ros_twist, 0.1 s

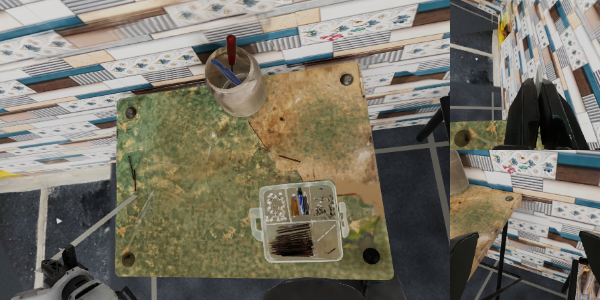R 243 -274 192, 87 40 -28, 40 -92 -6, 82. L 124 479 274, 35 87 -35, 83 -12 55, 2. Camera 147 -5 870, 25 24 -94, -2 -97 -25

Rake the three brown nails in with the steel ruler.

right_twist: {linear: {x: 0.000, y: 0.000, z: 0.000}, angular: {x: 0.00, y: 0.00, z: 0.00}}
right_gripper: {position: 0.082}
left_twist: {linear: {x: 0.000, y: 0.000, z: 0.000}, angular: {x: 0.00, y: 0.00, z: 0.00}}
left_gripper: {position: 0.000}
